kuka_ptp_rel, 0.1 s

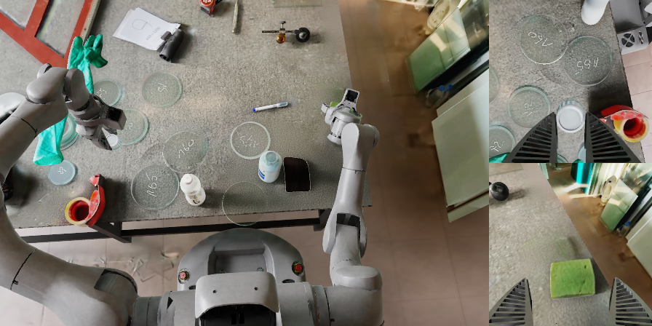R joints -31 -7 12 -93 38 -75 -41, 641 -386 79, 54 -23 -81, -39 -92 0, 118. L joints -73 58 140 -91 -20 7 -70, 509 374 234, -2 0 -100, -97 24 2, 43. Camera 27 -13 1366, 32 -1 -95, -5 -100 0

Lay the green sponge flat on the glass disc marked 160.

R: PTP_REL {A1 0.03, A2 0.15, A3 0.09, A4 -0.06, A5 -0.50, A6 -0.13, A7 0.34}
R: GRIP(119.6)
L: PTP_REL {A1 -0.07, A2 -0.05, A3 0.08, A4 0.01, A5 -0.07, A6 -0.01, A7 0.03}
L: GRIP(28.0)
